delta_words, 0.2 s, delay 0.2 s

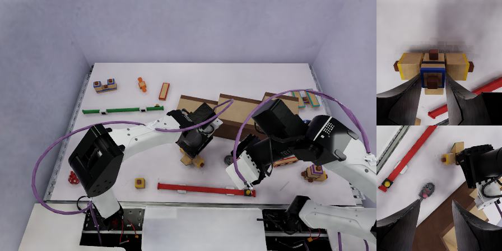R 131 596 235, -60 80 -3, -57 -40 72, 45. L 0 775 341, 21 95 21, 71 0 -70, 31. Camera 836, -2 86 51, 100 2 0

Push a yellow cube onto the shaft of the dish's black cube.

R down 1 tipaway 0 open 1 L down 8 away 2 tipleft 1 close 31
